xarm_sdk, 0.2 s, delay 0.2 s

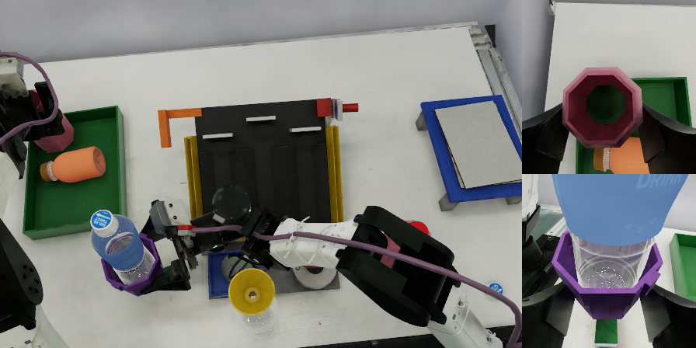R 223 237 128, -28 96 1, 96 29 -2, 75. L 557 451 116, 86 4 -51, 4 -100 -1, 76. Camera 5 46 888, 43 -3 -90, -10 -99 -2
right.set_servo_cartesian([222.7, 236.9, 128.4, -65.3, -88.7, -8.1])
right.set_gripper_position(736)
left.set_servo_cartesian([556.9, 451.3, 116.3, -178.4, -59.1, 1.0])
left.set_gripper_position(740)

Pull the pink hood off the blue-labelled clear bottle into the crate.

right.set_servo_cartesian([222.7, 236.9, 128.3, -60.7, -88.8, -12.8])
right.set_gripper_position(343)
left.set_servo_cartesian([550.9, 449.7, 102.6, -180.0, -57.9, 2.1])
left.set_gripper_position(338)
